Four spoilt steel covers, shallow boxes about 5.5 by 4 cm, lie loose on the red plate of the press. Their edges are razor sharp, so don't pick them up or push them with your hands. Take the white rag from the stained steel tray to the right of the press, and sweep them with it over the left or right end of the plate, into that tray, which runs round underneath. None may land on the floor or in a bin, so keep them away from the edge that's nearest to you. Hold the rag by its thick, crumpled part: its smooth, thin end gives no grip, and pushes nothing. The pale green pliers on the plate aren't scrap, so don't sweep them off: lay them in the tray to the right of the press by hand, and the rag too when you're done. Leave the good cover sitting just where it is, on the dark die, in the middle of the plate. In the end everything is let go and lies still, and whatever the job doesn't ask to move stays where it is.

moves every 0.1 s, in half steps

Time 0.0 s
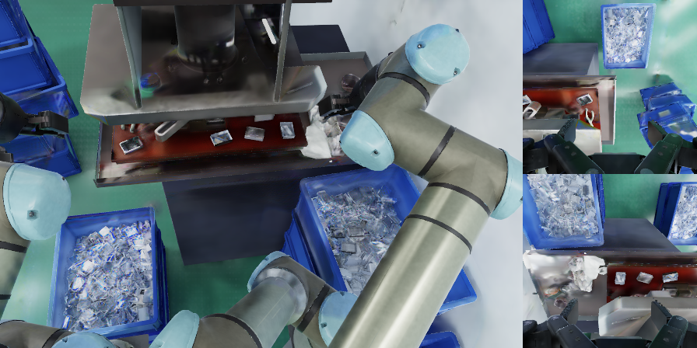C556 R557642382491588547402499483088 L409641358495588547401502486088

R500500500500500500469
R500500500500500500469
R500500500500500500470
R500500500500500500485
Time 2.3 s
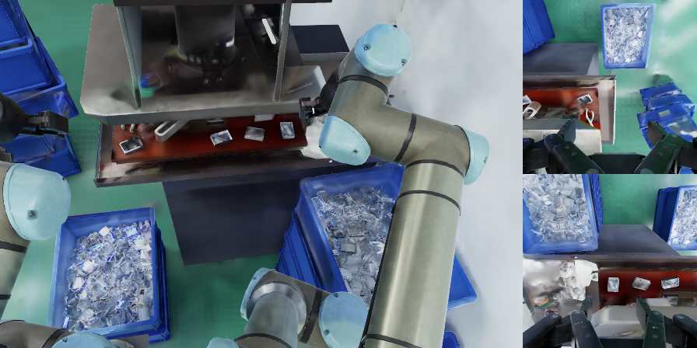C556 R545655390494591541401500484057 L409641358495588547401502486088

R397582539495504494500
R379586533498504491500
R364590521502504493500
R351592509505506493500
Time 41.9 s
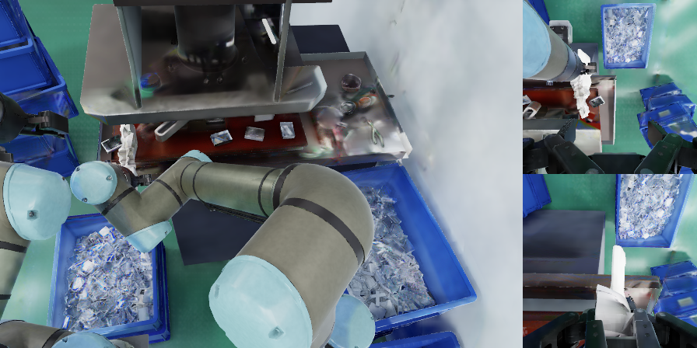C556 R432710376490585552402500482030 L409641358495588547401502486087

R469508500500494500490
R466502500500492500490
R474504500
R474502500500494500490
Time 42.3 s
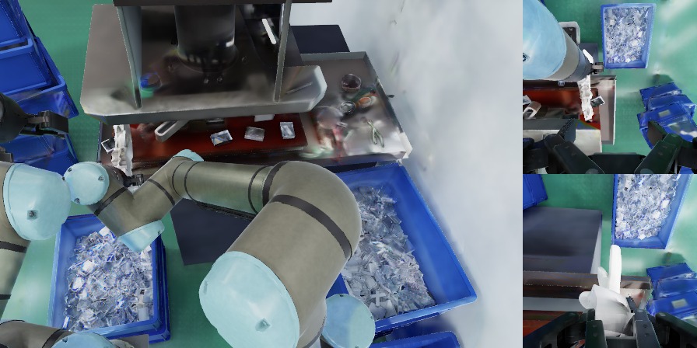C556 R427711376488585552402500479030 L409641358495588547401502486087

R472502500
R464502501500492500490
R474504500
R474504500500494500490
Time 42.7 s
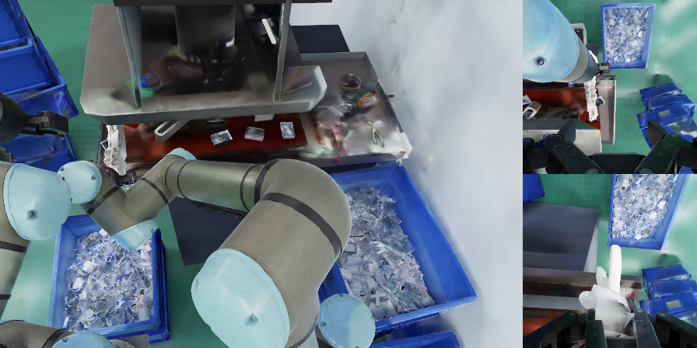C556 R422711376487585552403500475030 L409641358495588547401502486087

R472502500500494500490
R464502501500494500490
R474502500
R491494492
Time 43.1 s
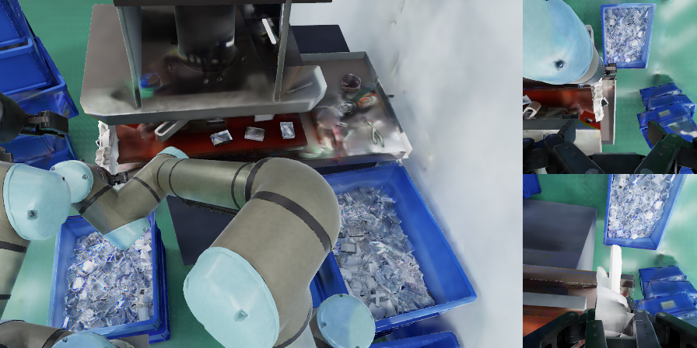C556 R417711376485585551404500472030 L409641358495588547401502486087

R504484486
R510476481503502500490
R510476481
R507484486
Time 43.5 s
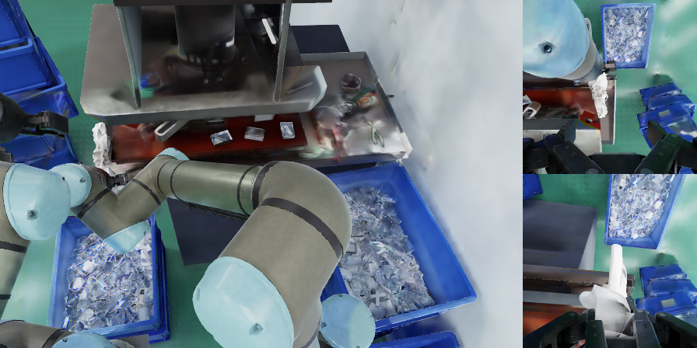C556 R419707373485584552404500473030 L409641358495588547401502486087

R505482488
R506480485500502500490
R509474480501504502490
R509474480
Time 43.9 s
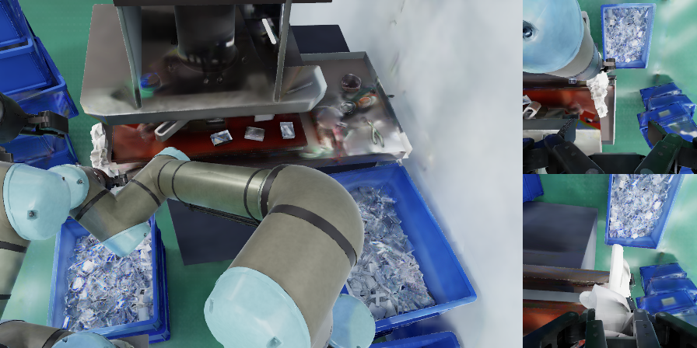C556 R420703370486584553403500475030 L409641358495588547401502486087

R507482486
R503492495
hold
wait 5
R526498512
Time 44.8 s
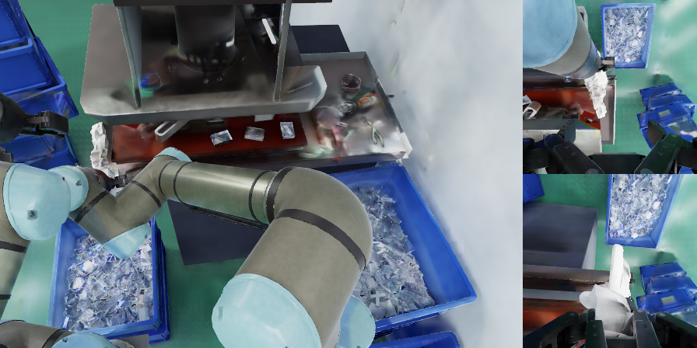C556 R421702369486584553403499475030 L409641358495588547401502486087

R593492534499504498490
R678486555496508498490
R736488553493512498490
R744500531494512499490
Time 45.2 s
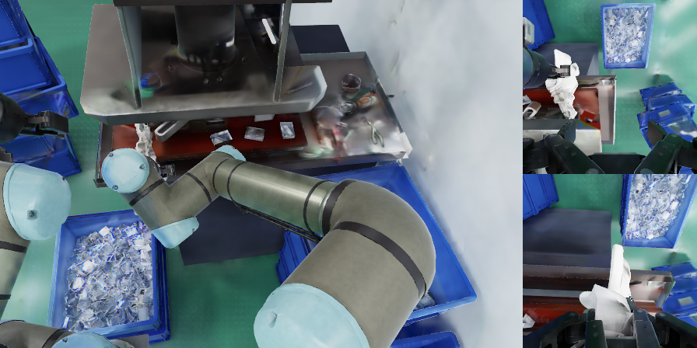C556 R453700377490585551402500480030 L409641358495588547401502486087

R711510507494510499490
R641512495497506500490
R563506495
R514502499
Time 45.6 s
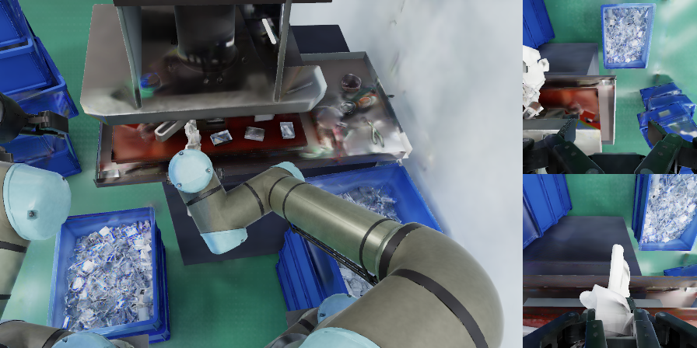C556 R476702377492586550401500484030 L409641358495588547401502486087

hold
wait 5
R503512500
R503524500
R506534501
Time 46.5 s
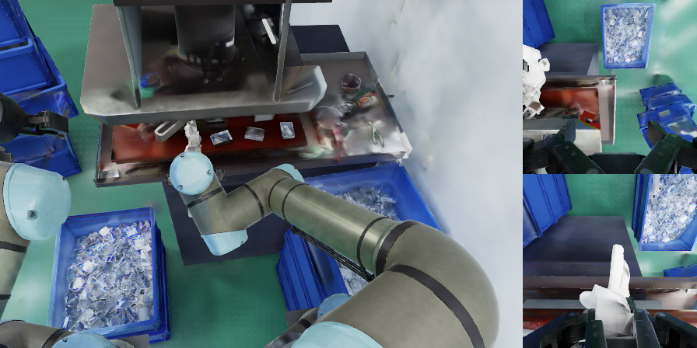C556 R476704377491586550401500484030 L409641358495588547401502486087

R503524500
R508524501
R511526501
R515532503
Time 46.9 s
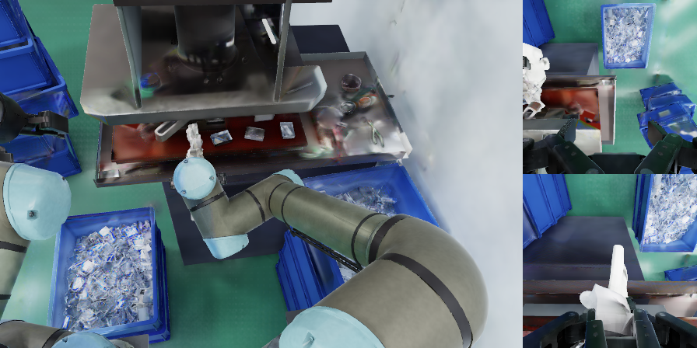C556 R478709378491586550401500483030 L409641358495588547401502486087

R522520505
R529510504
R535502505
R525502502
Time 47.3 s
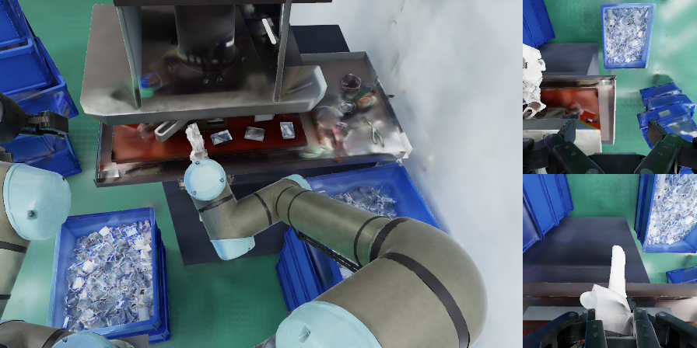C556 R482710378491586550401500483030 L409641358495588547401502486087

R525500505
R527502504
R534500506
R525500502
